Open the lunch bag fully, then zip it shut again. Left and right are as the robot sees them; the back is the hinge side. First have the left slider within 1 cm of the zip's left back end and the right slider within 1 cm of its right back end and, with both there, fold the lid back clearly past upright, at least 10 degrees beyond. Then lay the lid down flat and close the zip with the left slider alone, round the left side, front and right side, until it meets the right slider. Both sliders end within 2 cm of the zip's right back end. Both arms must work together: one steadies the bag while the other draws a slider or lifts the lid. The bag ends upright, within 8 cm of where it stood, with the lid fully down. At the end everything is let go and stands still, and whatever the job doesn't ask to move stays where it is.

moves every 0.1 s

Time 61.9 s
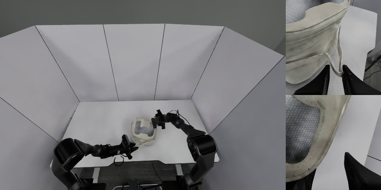C547 R529702370469583546478447582044 L493710322582548532543485411019

R508483468508521509507 L494499512497493498490
R506486467510522512511 L494499512496492499490
R506488467511521514508 L494499512496492499490
R504491469511518517512 L494499512496490498490
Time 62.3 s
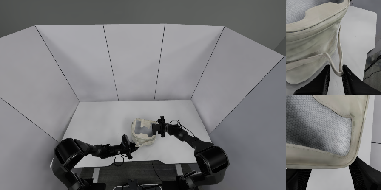C547 R531702358472577557503441581057 L493710322582548532543486411019

R502493470511516519508 L495499511496489498490
R500493474510514519511 L495499511496488499490
R499491483507509517508 L494499513496488498490
R496490483506506519500 L493499513496488499490
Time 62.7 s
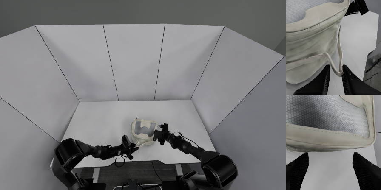C547 R532703348469569565524439576069 L493710322581548534546485412019

R492489482506504522507 L494499512497488499490
R489489479505504526506 L494499512496487499490
R487486482504503528509 L493499512496487499490
R487484484503503527506 L492499513496486499490
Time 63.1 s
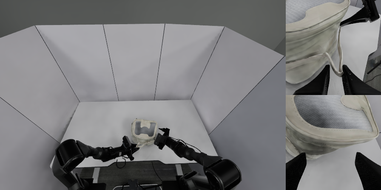C547 R529703342456559568543447573079 L494710321580548537548486414019

R486485483500501527508 L492499513496485498490
R483486481498499526506 L493499514496485498490
R489485489500499519500 L492499514496487498490
R491483493500500517505 L492499514496488498490
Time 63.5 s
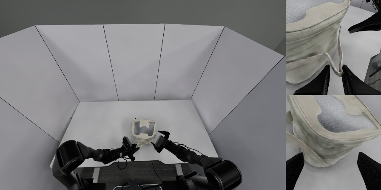C547 R525702336443550565554463576086 L495710321577548542553486417019

R493484495499500516505 L491500513496488499490
R494485495498500516500 L492500512496488499490
R494485495499500515500 L491500513496489499490
R495486495498499514500 L491499513496490498490
